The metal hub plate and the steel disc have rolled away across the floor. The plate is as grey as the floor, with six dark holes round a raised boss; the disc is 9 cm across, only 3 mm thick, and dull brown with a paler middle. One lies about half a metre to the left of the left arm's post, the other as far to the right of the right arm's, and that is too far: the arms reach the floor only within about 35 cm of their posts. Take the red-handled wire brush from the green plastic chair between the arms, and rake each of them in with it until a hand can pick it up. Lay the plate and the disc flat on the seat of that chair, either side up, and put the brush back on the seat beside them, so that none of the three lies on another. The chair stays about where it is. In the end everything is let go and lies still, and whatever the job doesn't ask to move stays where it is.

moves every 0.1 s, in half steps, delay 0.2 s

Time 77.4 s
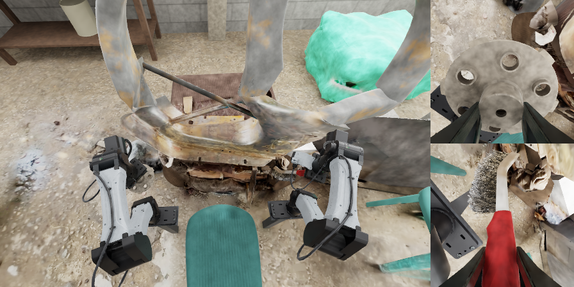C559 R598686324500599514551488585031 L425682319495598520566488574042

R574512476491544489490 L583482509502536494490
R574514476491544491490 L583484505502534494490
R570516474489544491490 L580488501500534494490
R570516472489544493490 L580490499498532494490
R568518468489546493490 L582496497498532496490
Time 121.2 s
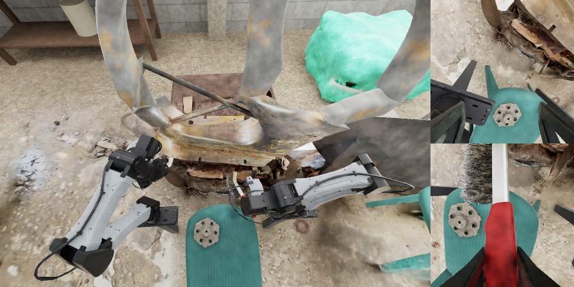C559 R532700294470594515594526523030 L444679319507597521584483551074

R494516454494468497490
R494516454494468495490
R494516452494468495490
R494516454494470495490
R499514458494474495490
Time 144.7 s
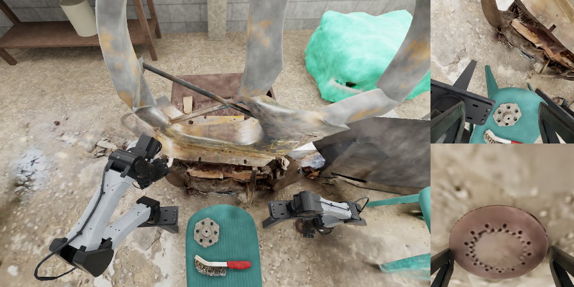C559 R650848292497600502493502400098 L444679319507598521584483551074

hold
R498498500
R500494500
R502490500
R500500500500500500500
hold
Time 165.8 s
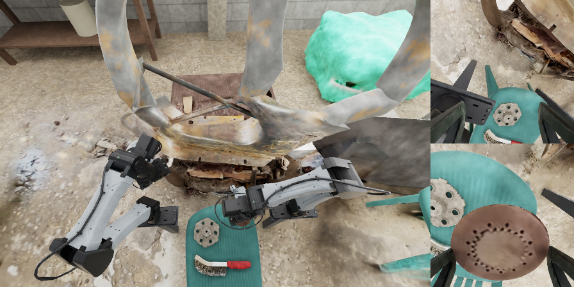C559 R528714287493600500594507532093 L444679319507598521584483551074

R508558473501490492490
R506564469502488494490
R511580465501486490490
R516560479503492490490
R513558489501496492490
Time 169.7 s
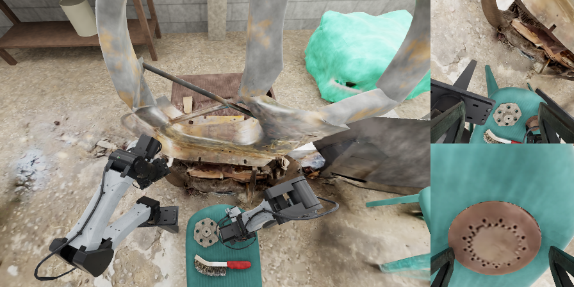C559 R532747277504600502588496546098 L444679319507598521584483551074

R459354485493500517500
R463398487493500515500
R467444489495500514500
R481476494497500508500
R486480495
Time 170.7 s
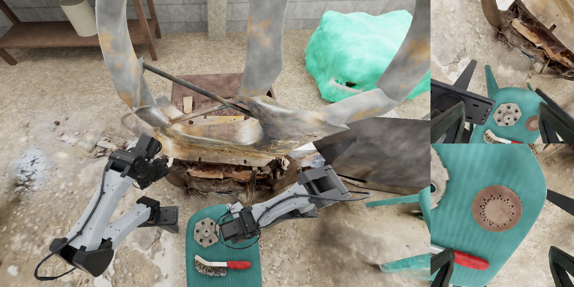C559 R529724276501600501589499546098 L444679319507598521584483551074

hold
hold
hold
hold
hold
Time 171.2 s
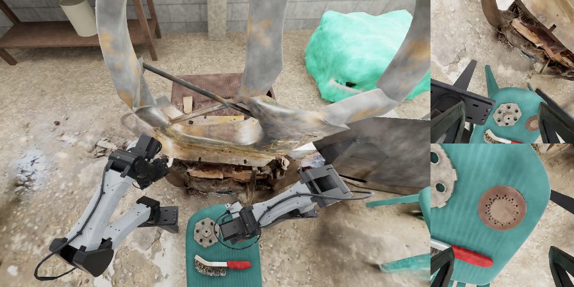C559 R529723276499600501589500546098 L444679319507598521584483551074

hold
hold
hold
hold
hold
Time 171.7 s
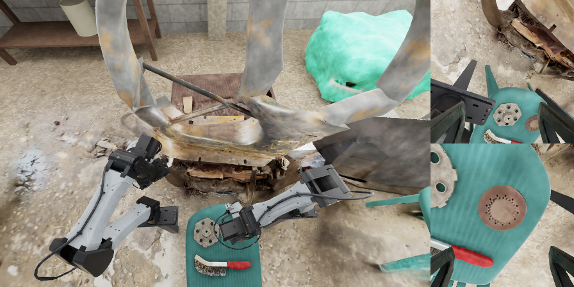C559 R529723276499600501589500546098 L444679319507598521584483551074

hold
hold
hold
hold
hold
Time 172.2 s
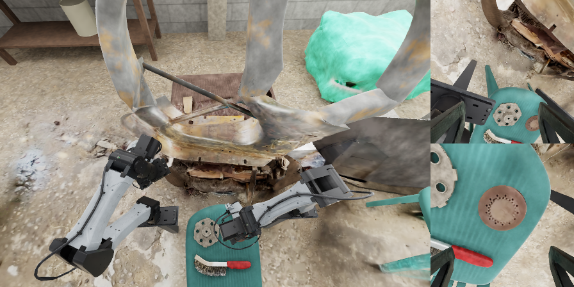C559 R529723276499600501589500546098 L444679319507598521584483551074

done
